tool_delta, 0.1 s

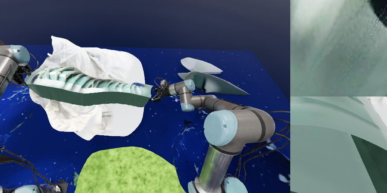R 96 863 614, -73 66 18, 31 8 95, 87. L -671 693 572, 4 100 -1, -3 -1 -100, 64. Camera 996, 5 82 57, 100 -6 0

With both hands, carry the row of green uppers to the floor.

R546496437498494497500 L518500477500509501461
